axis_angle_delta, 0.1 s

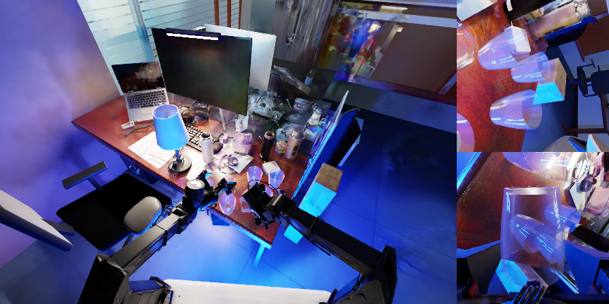R 323 -39 164, 61 3 -79, 76 24 60, 74. L 365 83 187, 66 -66 -35, -7 -52 85, 87. Camera -52 56 846, 69 4 -73, 6 -100 0

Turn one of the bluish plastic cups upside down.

right position: 0.9 0.4 1.8; rotation: 0.38 -0.88 -0.28 9.0; gripper: 5.0
left position: -1.6 -0.6 1.0; rotation: -0.99 0.14 -0.05 10.5; gripper: 8.8
